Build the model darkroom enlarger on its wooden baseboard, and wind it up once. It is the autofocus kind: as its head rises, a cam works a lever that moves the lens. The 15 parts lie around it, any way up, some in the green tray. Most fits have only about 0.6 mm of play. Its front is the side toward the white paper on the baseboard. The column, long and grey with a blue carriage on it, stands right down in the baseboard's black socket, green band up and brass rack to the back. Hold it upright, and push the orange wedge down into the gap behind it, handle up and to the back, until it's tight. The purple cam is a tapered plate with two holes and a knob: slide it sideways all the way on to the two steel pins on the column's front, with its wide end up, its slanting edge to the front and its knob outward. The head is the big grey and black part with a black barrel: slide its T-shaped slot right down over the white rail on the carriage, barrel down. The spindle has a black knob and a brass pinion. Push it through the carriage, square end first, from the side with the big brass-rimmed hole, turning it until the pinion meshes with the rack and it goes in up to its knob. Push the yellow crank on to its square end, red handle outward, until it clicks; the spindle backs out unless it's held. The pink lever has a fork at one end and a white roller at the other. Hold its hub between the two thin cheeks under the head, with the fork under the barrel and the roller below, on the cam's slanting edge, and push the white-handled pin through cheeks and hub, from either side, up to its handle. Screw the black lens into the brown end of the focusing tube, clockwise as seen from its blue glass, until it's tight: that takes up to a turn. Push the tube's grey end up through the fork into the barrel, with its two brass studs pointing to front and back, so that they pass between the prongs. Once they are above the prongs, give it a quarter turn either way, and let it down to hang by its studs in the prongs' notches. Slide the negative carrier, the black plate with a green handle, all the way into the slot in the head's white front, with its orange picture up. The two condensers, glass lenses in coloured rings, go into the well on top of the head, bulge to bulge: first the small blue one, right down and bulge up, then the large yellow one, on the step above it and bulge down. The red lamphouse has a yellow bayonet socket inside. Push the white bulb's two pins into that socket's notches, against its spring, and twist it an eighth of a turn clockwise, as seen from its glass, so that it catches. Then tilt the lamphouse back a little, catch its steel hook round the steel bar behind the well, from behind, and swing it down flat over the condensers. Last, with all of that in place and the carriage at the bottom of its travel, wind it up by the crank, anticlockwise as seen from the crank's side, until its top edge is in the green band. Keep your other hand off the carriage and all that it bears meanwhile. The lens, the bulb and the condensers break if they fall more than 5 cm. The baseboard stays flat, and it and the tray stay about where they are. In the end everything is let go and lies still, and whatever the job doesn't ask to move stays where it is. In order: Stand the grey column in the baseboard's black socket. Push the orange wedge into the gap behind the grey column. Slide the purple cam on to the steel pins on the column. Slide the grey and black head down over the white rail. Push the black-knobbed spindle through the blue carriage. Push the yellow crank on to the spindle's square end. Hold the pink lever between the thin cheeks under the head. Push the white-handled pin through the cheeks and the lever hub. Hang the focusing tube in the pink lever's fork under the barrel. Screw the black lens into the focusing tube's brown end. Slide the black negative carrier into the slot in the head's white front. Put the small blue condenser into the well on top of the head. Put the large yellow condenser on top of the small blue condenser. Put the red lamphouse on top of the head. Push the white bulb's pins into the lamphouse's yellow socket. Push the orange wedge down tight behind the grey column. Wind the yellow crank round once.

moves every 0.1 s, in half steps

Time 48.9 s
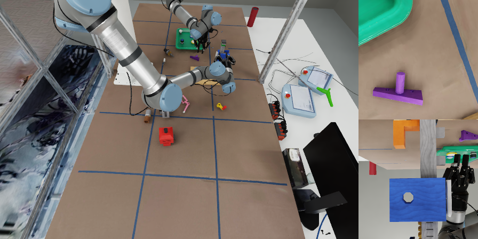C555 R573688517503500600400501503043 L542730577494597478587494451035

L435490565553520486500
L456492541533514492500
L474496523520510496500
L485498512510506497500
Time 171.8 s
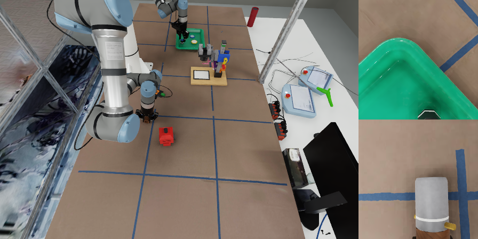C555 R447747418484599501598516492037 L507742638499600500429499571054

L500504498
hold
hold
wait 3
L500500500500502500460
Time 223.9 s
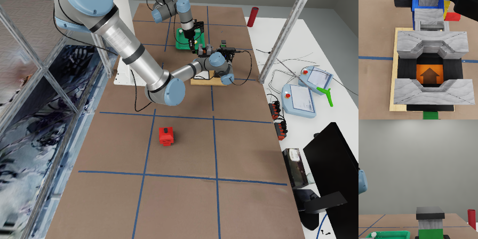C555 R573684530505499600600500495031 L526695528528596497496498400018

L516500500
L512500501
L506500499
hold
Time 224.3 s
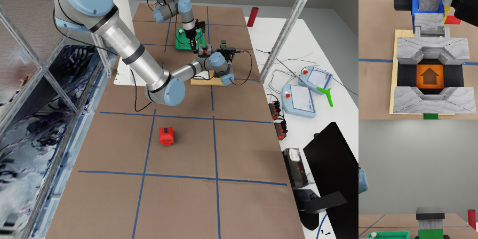C555 R573684530505499600600500495031 L528695528528596497496498400018

hold
hold
hold
R498500498 L500500500502500500518
R496498498 L500500502502500500518
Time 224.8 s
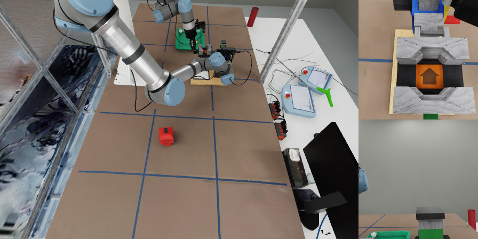C555 R573684529505499600600500495031 L528695528528596497496498400018

R496498498 L498494502500500500518
R496498500 L496486502500500500518
R498498500500500500517 L488468503500500500510
R500498500500500500517 L482450502
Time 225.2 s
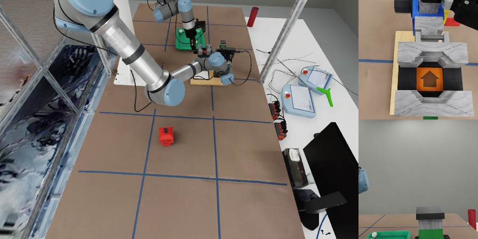C555 R573684529505499600600500495031 L528693528528596497496498400036

R499498492502500500517 L478436502
R500498486502500500517 L476428503
R498498466502500500516 L478436502
R500502446 L482446504
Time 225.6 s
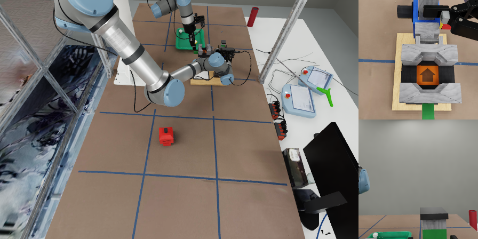C555 R572683528504498600600500496047 L526686528528596497496498400036

R500502430 L486462503
R503500417 L490476503
R502500425 L494488503
R503500437 L496494500
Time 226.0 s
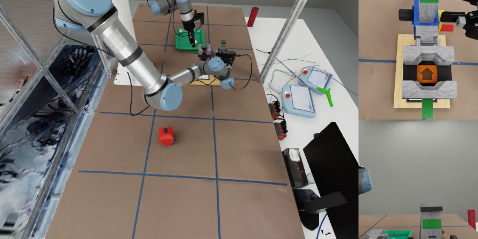C555 R572684520504498600600500496047 L525682529528596497496498400036

R503500455 L496498500
R503500472
R504500481
R505500487
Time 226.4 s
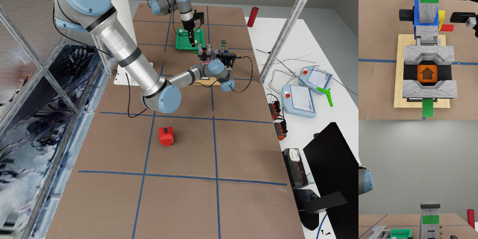C555 R572684517504498600600500496047 L524682529528596497496498400036

R505498491
R505498493
R503498494
R504500496
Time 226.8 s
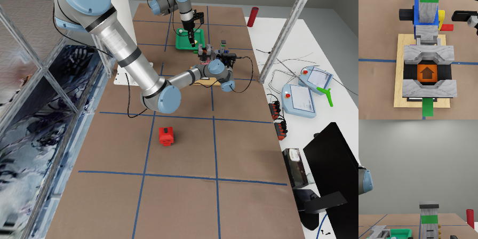C555 R572683516505498600600500495047 L524682529528596497496498400036

hold
hold
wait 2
L501504512500500500505
L502508522500500502505
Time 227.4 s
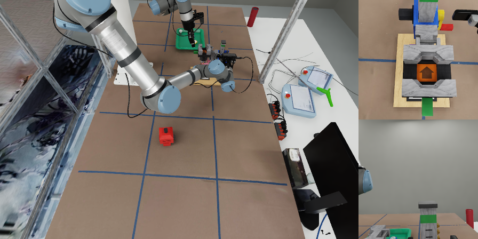C555 R572684516505498600600500495047 L524682529528596497496498400036

L502518554500500504509
L503526580501500506509
L503540622501500506509
L505550654501500508509
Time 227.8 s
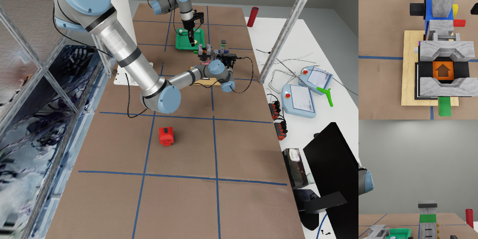C555 R572684515505498600600500495047 L524685537526597497496498400044

L503560681501502510510
L503566699501502512509
L502568709501502512510
L503570715501502512509
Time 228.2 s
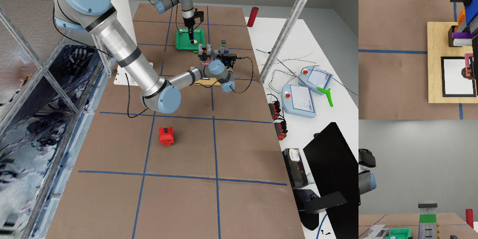C555 R572684516505498600600500495047 L524694560521598498495499400054

L503570717501502512509
L501570717501502512509
L501570717501502512510
L501570717503502512509
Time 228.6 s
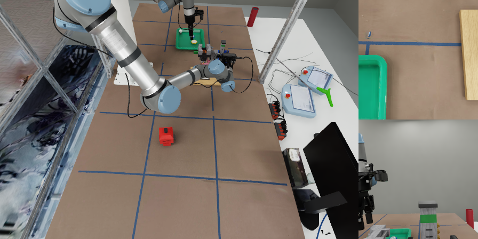C555 R572684516505498600600500495047 L525703586516599498494499400063

L501568717503500514507
L501568717503500514506
L501570717502500514500
L502572719502500514500
